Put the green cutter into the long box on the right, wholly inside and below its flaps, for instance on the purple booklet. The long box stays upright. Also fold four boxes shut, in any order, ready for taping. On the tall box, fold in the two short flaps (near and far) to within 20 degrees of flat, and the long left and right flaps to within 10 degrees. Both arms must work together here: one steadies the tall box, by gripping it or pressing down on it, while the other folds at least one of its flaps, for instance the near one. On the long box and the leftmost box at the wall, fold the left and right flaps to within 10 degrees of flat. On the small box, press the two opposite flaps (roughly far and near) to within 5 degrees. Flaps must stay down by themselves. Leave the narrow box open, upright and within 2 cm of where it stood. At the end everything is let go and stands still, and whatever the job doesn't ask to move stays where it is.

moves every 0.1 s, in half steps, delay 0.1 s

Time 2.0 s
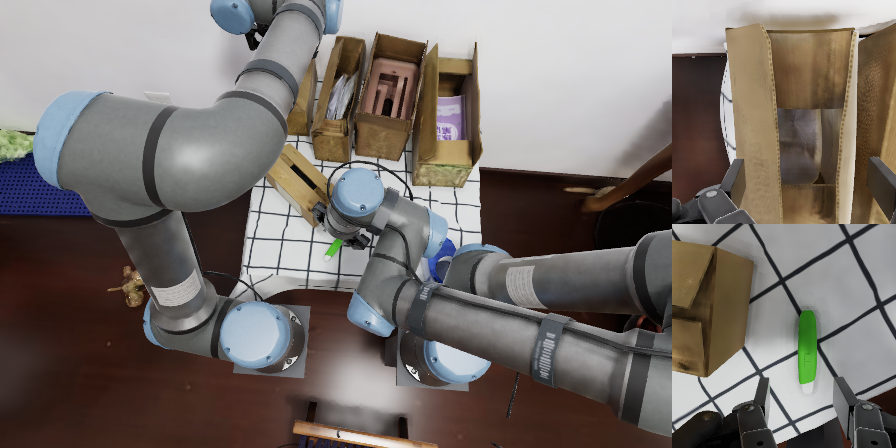C572 R498721314489599508579514441045 L468700418510599500599490490082

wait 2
R500512500 L500514500
R500526500 L500526500
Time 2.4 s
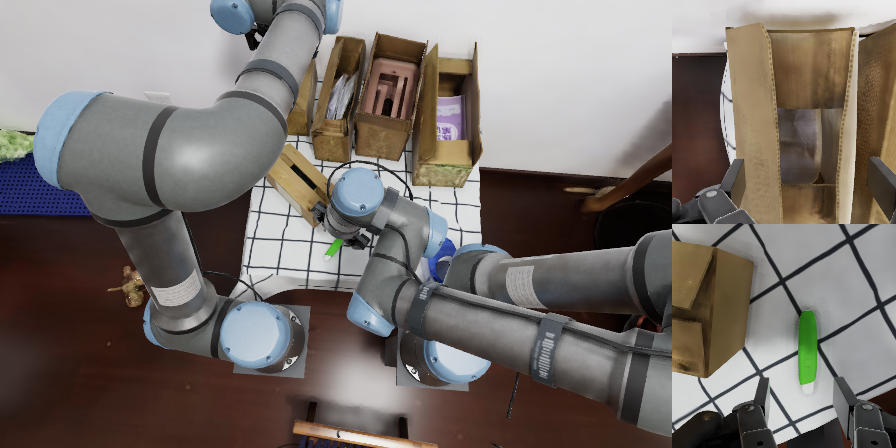C572 R498721314489599508579514441045 L468700418510600499599490490082

R501560498 L501538502498500492481
R503584497 L500542500498500484481
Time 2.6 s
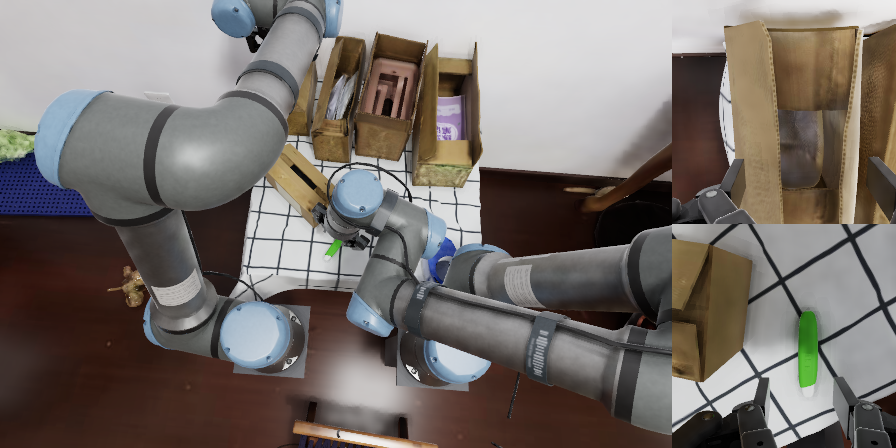C572 R498724314489599508579514441045 L469703418510599499599490490081

R503590497 L498540501498500478465
R501578498 L496534499498500478481
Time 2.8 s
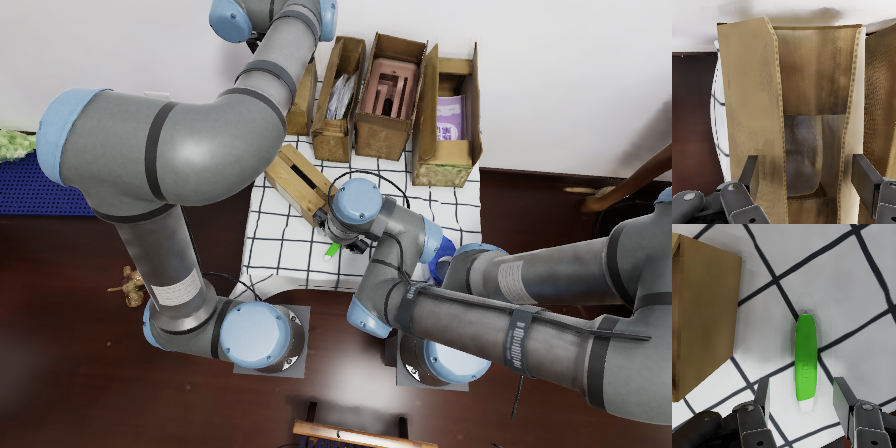C572 R498732314489599508579514441045 L469706418516599499598484490063

R500554500 L496526501498500484480
R500542500 L496524501498500492495
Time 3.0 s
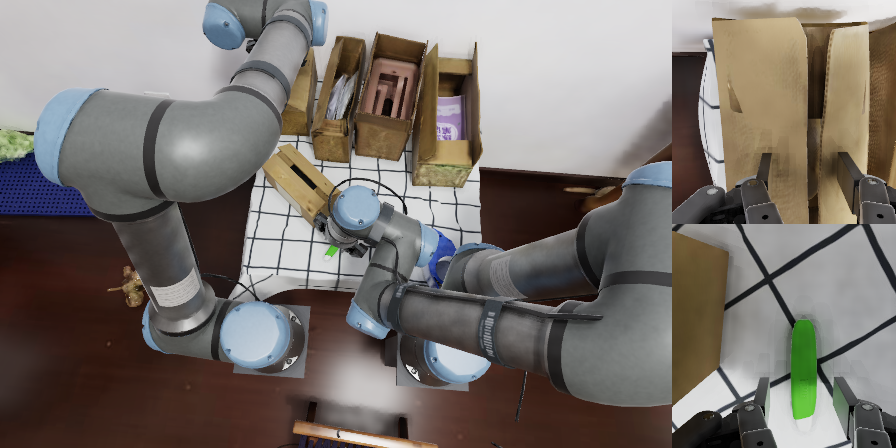C572 R498740313489599508579514441045 L468709418524597498597476491046

R500518500500500500460 L498518501499500498495
R502506499500500500460 L498514501
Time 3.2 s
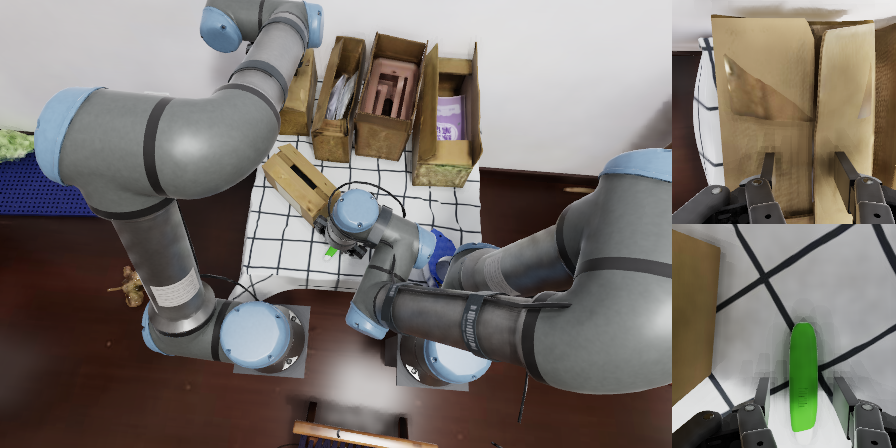C572 R498742314489599508579514441045 L468711418525597498596475491042

R502498499500500500460 L498508501
R502500499500500500471 L498506501
